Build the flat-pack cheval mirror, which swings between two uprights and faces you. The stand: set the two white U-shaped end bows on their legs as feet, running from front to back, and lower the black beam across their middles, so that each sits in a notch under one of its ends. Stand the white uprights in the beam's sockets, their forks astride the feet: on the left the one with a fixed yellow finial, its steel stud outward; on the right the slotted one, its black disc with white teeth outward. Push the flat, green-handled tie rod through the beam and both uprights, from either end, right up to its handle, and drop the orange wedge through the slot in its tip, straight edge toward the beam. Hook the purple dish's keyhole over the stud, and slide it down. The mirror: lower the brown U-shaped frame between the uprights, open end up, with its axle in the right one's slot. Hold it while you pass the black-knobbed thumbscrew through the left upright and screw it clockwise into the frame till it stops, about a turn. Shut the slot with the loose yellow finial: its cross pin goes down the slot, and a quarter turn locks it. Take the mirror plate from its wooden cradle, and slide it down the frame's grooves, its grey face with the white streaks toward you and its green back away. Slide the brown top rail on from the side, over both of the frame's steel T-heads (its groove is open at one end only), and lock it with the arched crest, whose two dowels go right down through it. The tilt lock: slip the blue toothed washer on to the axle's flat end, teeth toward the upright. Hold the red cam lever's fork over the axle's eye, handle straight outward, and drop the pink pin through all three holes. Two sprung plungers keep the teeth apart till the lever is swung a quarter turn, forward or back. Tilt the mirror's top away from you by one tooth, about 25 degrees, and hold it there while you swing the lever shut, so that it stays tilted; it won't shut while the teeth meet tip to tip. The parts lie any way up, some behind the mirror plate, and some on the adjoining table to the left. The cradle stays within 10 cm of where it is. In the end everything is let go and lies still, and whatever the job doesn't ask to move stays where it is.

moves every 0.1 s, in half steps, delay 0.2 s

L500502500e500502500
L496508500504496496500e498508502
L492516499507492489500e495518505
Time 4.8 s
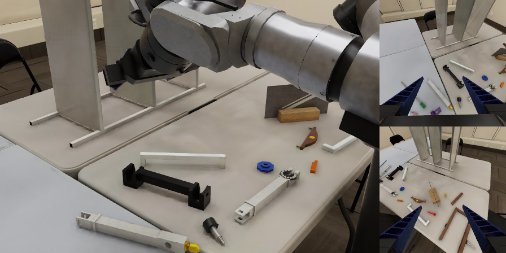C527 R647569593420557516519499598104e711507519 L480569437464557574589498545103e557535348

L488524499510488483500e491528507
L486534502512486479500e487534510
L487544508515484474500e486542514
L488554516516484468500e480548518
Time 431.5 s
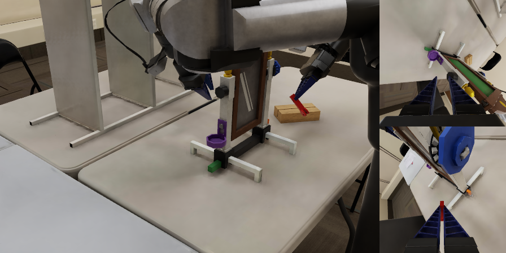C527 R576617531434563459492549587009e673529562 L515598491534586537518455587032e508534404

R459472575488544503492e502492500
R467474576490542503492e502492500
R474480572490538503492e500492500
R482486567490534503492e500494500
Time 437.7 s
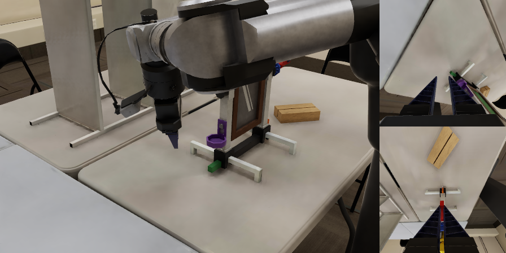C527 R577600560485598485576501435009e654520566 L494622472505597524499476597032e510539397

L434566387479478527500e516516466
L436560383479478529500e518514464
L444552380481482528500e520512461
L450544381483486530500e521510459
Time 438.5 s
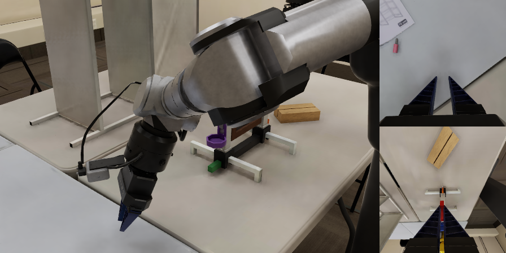C527 R577600560485598485576501435009e654520566 L464647422457590491473497596032e518544381

L486512413490502521500e522500467
L491508421492504519500e523498469
L496504432494506519500e521496471
L503502439494508515500e521494473
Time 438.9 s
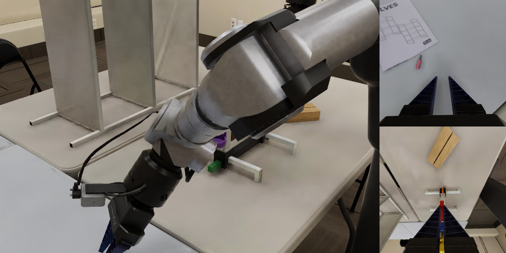C527 R577600560485598485576501435009e654520566 L458649402441579484473499596032e523545374

L510506448495510511500e519494476
L511504458497512510500e518494478
L516504464497512508500e516492480
L520506467496510504500e514492482
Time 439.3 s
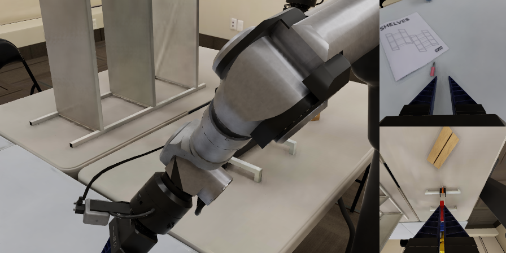C527 R577600560485598485576501435009e654520566 L457649390431571486479499598032e527544368

L519504476498510502500e513492486
L516504482500508502500e511494489
L513502486500506502500e509496491
L511502493e505496493
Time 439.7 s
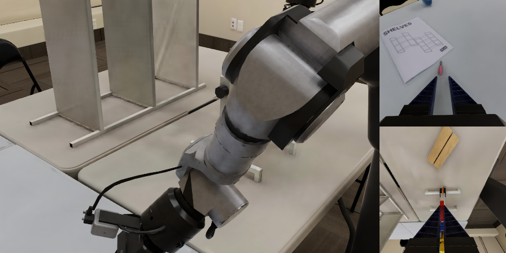C527 R577600560485598485576501435009e654520566 L461649384427567490487500599032e530542365

L508502497500504500500e504498498
L504502500e502498498
L504502498
hold
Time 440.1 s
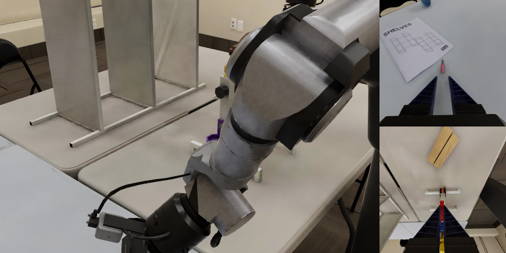C527 R577600560485598485576501435009e654520566 L462649383426567493490500599032e531542364

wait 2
L490512499
L480520498
L478518501
L482514500
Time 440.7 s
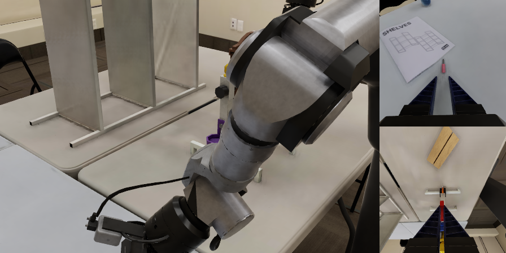C527 R577600560485598485576501435009e654520566 L461651382426567493490500600032e531543364

L486514502
L488512501
L492506501
L494504501
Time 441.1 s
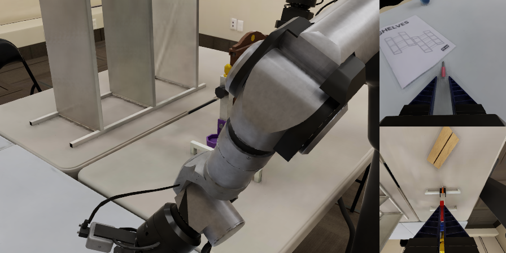C527 R577600560485598485576501435009e654520566 L458654382426567493490500600032e531546365

L492506503
L492508503
L492508503
L492508503
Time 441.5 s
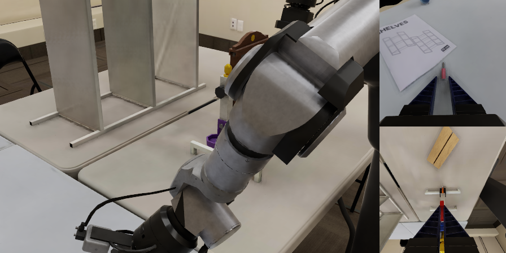C527 R577600560485598485576501435009e654520566 L456655382426567493490500600032e531548366

L494504503
L498502502500500500468
L500502502500500500468
L498500502500500500483
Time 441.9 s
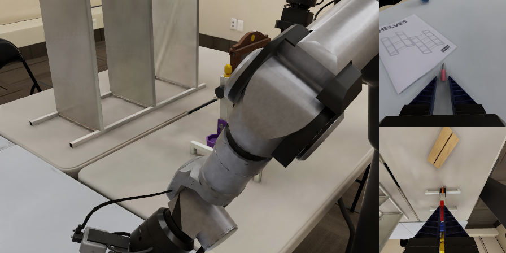C527 R577600560485598485576501435009e654520566 L455656382426567493490500600024e531549366

L498500502500500500491
L498500504502500500491
L500500502502500500491
hold
hold
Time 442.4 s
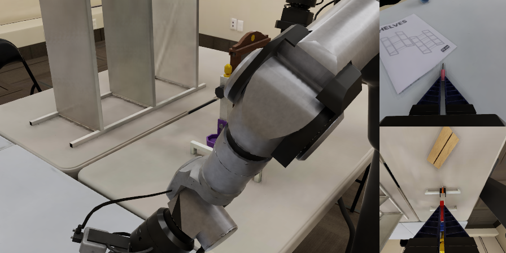C527 R577600560485598485576501435009e654520566 L455656382426567493490500600010e530549366

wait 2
L498460502
L498420502
L498404504
L505410505
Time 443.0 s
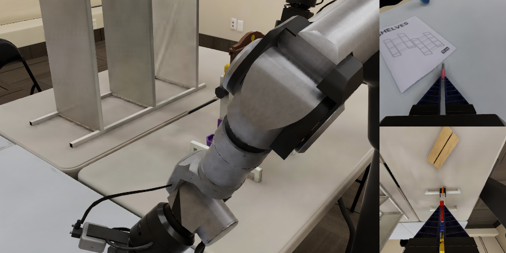C527 R577600560485598485576501435009e654520566 L455651382426567493490500600010e530543366

L504408504
L502406504
L504408504
L504410504
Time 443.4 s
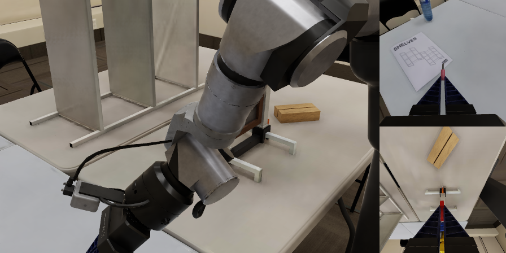C527 R577600560485598485576501435009e654520566 L455630382426567493490500600010e527522366

L504410504
L504410502
L504410500
L502406502
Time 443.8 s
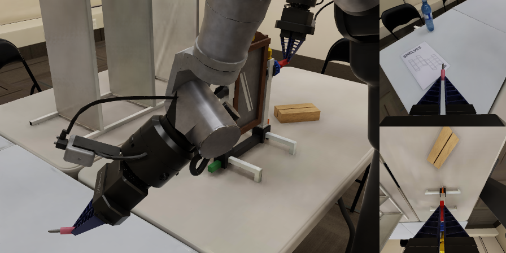C527 R577600560485598485576501435009e654520566 L455610382426567493490500600010e528501374

L500446502
L500486502
L504502502
hold
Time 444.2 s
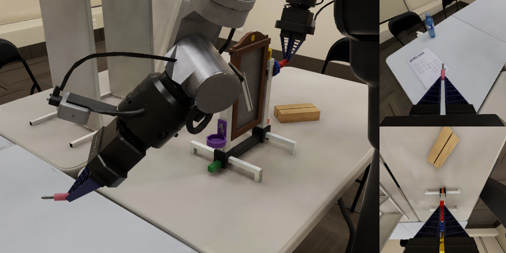C527 R577600560485598485576501435009e654520566 L455596382426567493490500600010e533486381

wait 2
L499502510500502500491e500504496
L496512539504512500491e499512488
L495522581512524499491e495526476
L496524619516536498491e494538466
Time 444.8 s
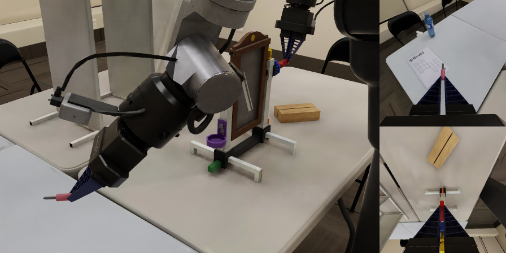C527 R577600560485598485576501435009e654520566 L455597384426567495493500600010e532487380

L498520657518548500491e492550463
L507512693521558504491e484564464
L520496723523568509491e477576473
L537476747524576517491e470584485
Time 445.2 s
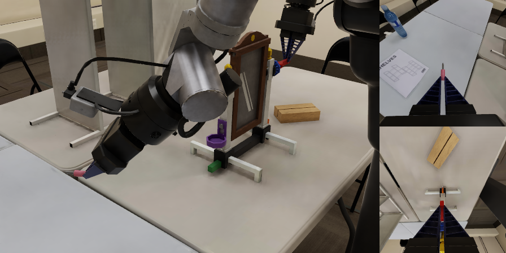C527 R577600560485598485576501435009e654520566 L456602412430567525524489597010e530496374

L557452759523580525491e462590502
L582428766524584533491e454588522
L605406760523586542491e451586542
L627390745522586550491e449576562
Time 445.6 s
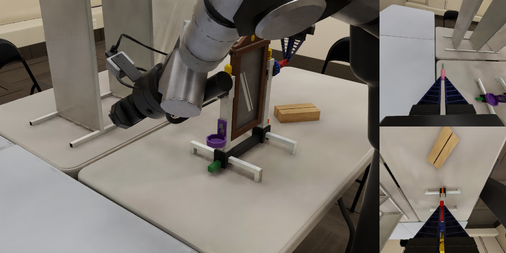C527 R577600560485598485576501435009e654520566 L467596464450551570575484564010e524514372

L647378722525582557491e451562580
L661380690523578562491e456548592
L670386659522570564491e463532599
L665392632523562562491e472518602
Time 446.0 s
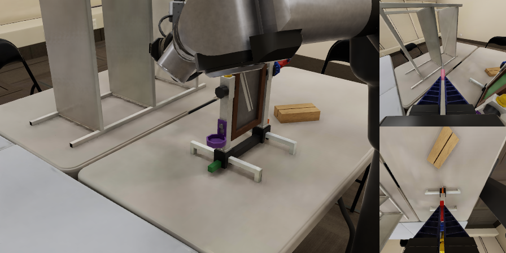C527 R577600560485598485576501435009e654520566 L496574514491525596599514506010e514529386

L657408602521556558491e479512597
L636424577520544552491e488502586
L613438555519534544491e494494571
L585460536512526533491e498494553
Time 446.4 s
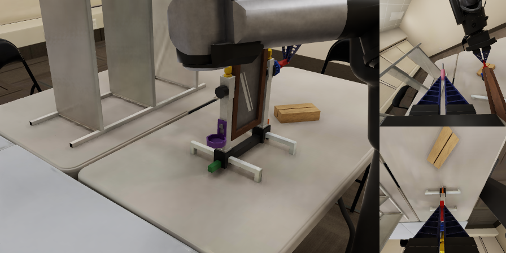C527 R577600560485598485576501435009e654520566 L530554539526514595576558471010e508533405

L547478521506514517491e500496532
L515488508505504505491e499498512
L502498502
hold
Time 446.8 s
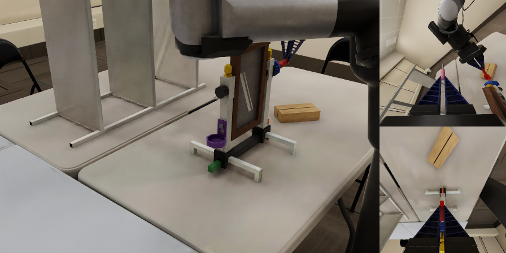C527 R577600560485598485576501435009e654520566 L545547546538513591558573465010e508532415

hold
hold
L508504501498502502491e500498504
L532516502495510511491e500496516
L564532500492520521491e502496530
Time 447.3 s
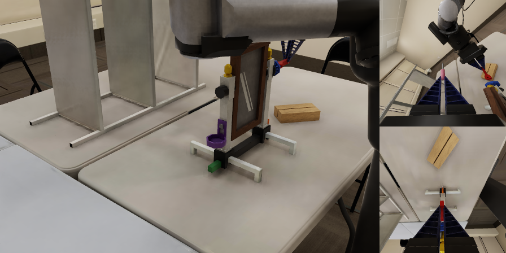C527 R577600560485598485576501435009e654520566 L545547546538513591558574465010e508532416

L586548498488528532491e503494544
L600566490485534544491e507490556
L603578484484538552491e510486565
L596590479483540560491e515482573
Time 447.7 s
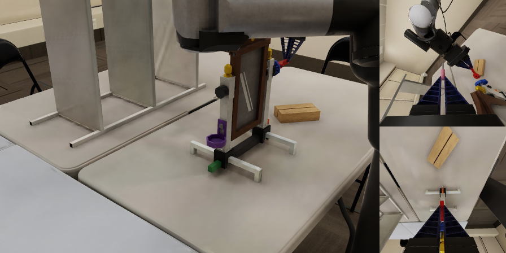C527 R577600560485598485576501435009e654520566 L559556545548528583536580452010e508531423

L576592475484542568491e521476578
L550592476487540576491e527472579
L520584484491534580491e536468580
L499568490493530581491e541466578
